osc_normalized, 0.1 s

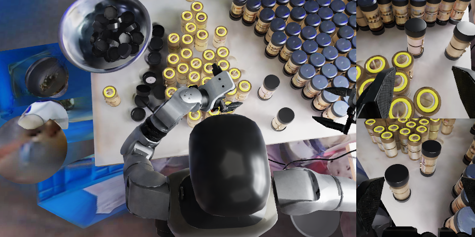R 218 -301 160, 47 77 -44, 85 -53 -1, 82. L 267 -83 145, 26 -83 -50, -95 -32 4, 57. Camera -40 78 949, 29 -1 -96, -5 -100 -1

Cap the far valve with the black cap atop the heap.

[0.000, 0.000, 0.000, 0.000, 0.000, 0.000, -0.99, -0.001, -0.002, 0.005, -0.002, -0.006, 0.000, -0.41]
